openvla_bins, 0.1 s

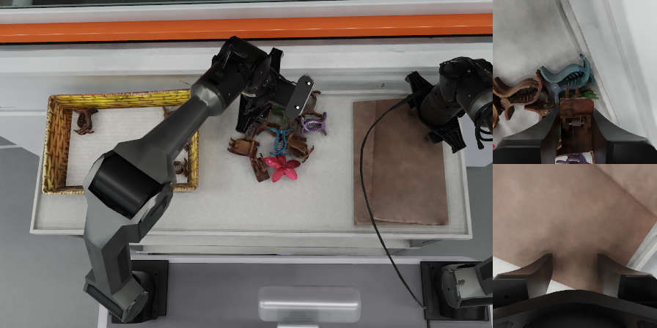R 346 -80 928, 7 21 97, -46 -86 22, 51. L 37 -120 921, 19 14 97, 42 -91 5, 27. Camera 846, -9 -25 -96

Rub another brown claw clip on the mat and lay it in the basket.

129 128 128 128 128 129 148 128 128 128 128 128 128 0
